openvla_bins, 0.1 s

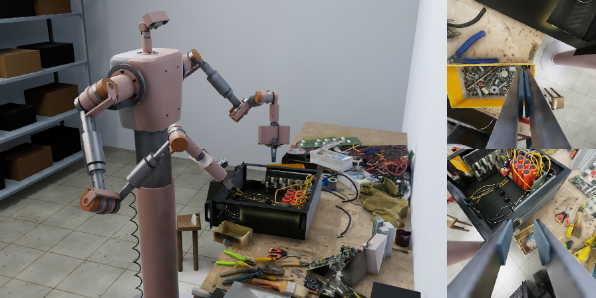R 13 124 1608, 57 62 54, 46 30 -84, 27. L 234 49 2107, 0 99 14, -100 0 0, 2. Camera 879, 0 -94 -34

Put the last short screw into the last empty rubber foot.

128 128 128 128 128 128 86 119 123 98 122 121 126 0
